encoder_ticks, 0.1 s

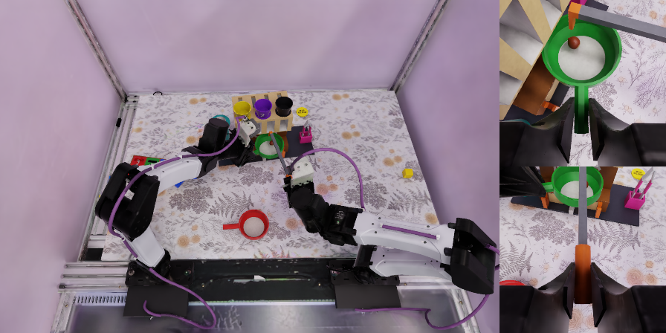R joints 65 60 30 1 46 16, 229 -92 170, 91 25 -32, 29 -95 9, 18. L joints -30 97 56 8 24 14, 363 25 129, 46 -74 -49, -85 -53 2, 16. Camera -180 15 967, 50 2 -86, 0 -100 -2
2786,2729,2391,2062,2568,2229,18,1703,3152,2688,2134,2326,2209,16

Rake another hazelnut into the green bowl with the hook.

2835,2824,2488,2011,2625,2237,0,1715,3041,2548,2155,2339,2215,0
